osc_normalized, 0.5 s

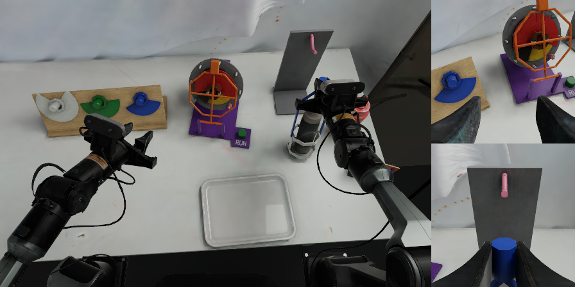R 432 -281 263, 96 4 -27, 4 -100 0, 18. L 298 166 278, 78 -36 -51, -42 -91 0, 45. Camera -5 -8 871, 42 0 -91, -2 -100 -1

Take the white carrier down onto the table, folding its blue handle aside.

[0.003, 0.000, -0.003, 0.000, 0.004, 0.000, 0.95, 0.000, 0.000, 0.000, 0.000, 0.000, 0.000, 0.08]
